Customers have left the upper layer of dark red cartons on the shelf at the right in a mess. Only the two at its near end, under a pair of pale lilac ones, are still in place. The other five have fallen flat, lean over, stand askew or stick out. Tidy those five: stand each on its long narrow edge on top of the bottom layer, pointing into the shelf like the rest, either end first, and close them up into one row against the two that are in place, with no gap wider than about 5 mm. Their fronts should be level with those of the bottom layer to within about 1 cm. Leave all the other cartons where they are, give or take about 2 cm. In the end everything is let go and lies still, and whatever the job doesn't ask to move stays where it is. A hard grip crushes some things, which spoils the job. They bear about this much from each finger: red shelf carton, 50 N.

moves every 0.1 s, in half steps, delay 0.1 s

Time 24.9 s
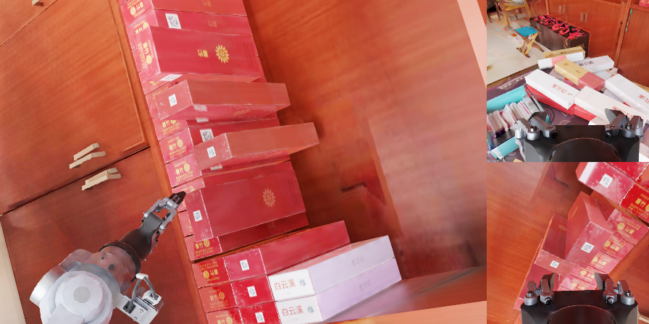C541 R675715338570515570520590462064e576703209 L415716319522557579597499474090e417669170

R525510464534502515506
R524508468530500514508e492498489
R521506473525500513506e502494489
R518506478518500509500
R510506488509502504500
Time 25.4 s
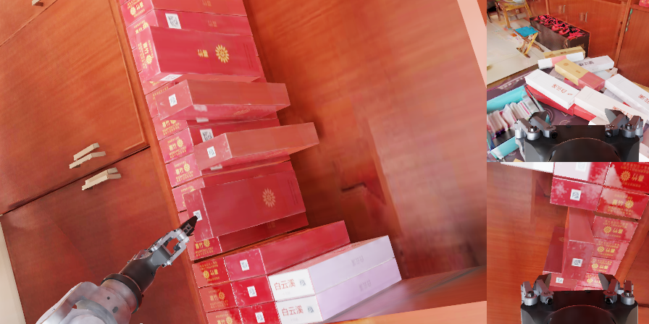C541 R680716331568504573508599487075e572704207 L415716319522557579597499474090e417669170

R508504490509502504505
R508498490513500505505e512492491
R510504488511500506500e516488487
R508506490509500504500
R507504493511500504500
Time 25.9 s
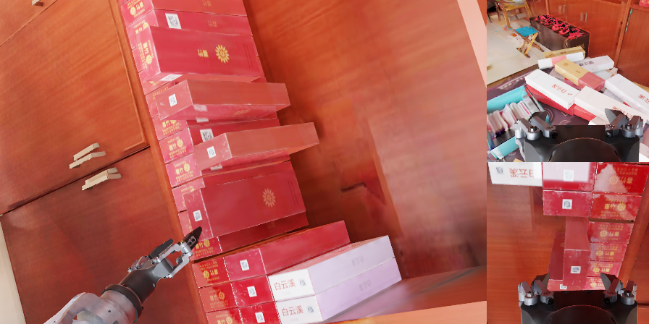C541 R682717329568500573504600496079e573703206 L415716319522557579597499474090e417669170

R508502490511500504500
R507502493507500503500e512490489
R503500495e514490489
hold
hold
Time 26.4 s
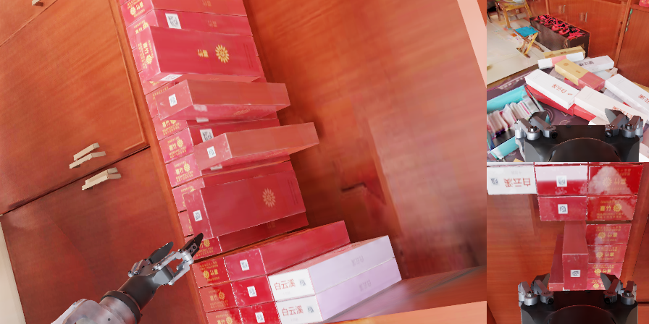C541 R683717327568498573502600501079e575703207 L415716319522557579597499474090e417669170

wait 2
R522500520
R545502542
R541500541
R539504539
R546506546
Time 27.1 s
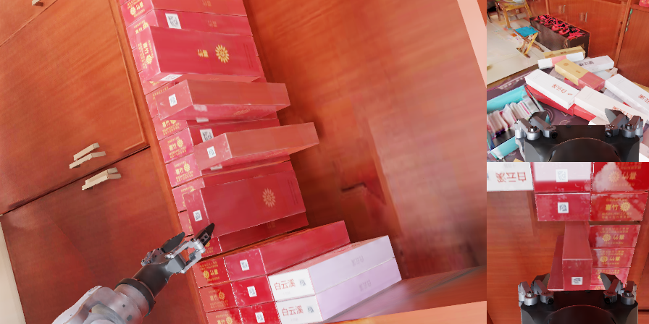C541 R691717334568498573502600501079e581703214 L415716319522557579597499474090e417669170

R531500532
R528504529
R534506538
R524498530500500500460
R508502511500500502460
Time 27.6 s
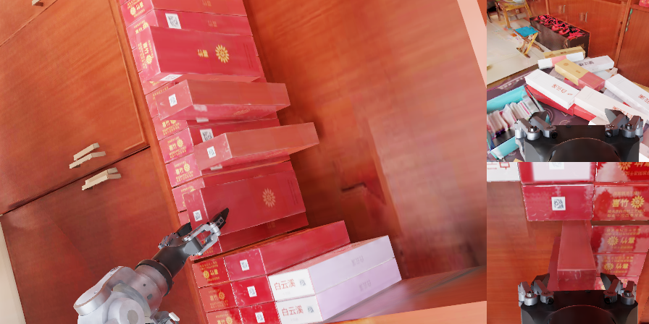C541 R699717343568498573502600501068e588703222 L415716319522557579597499474090e417669170

R500504502500500502460
R500500502500500500460
R500500502500500500460
R500498502500500500460
R500498502500500500460
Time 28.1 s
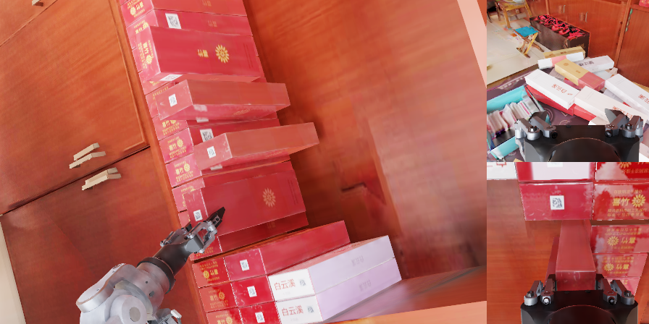C541 R699717343568498573501600501047e589703222 L415716319522557579597499474090e417669170

R500486498489500494490
R501472496476500491490
R504466491469500486490
R506466491466500483490
R504470491466498483490
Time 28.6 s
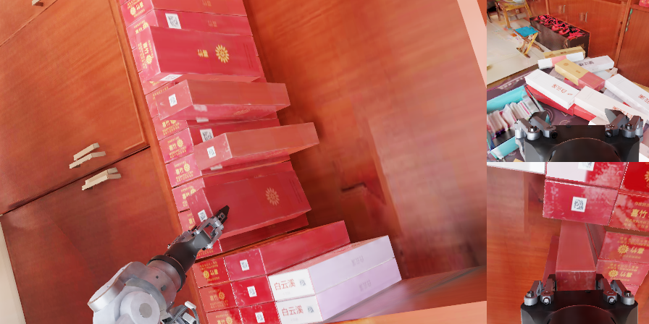C541 R700713341569511571511596475047e595697217 L415716319522557579597499474090e417669170

R503472493466498483490
R505476493466498483490
R503478493466498483490
R503478493466500483490
R503480495466498485490e533466491
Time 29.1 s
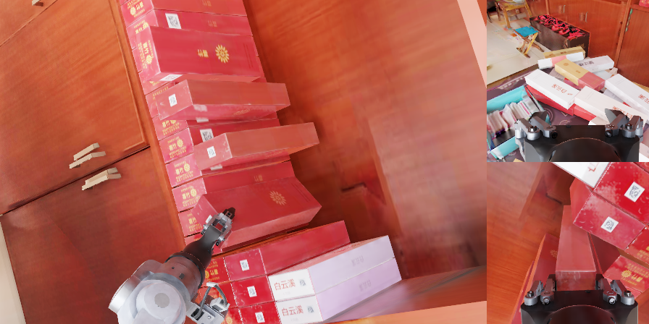C541 R702711338571523566522582448047e603688212 L415716319522557579597499474090e417669170

R503480495466498485490e531464494
R507482493466500483490
R505486493466498483490
R503488495466498483490
R503490495464498483490
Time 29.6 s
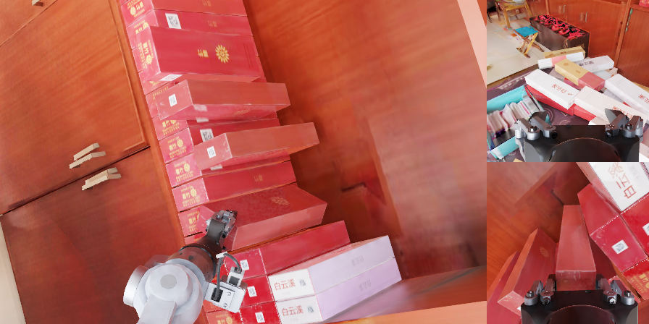C541 R704709335575535556532554422047e613677211 L415716319522557579597499474090e417669170

R501490496464498485490
R503492495466498485490
R505494495466498483490
R505498493466498485490
R503498495466498485490
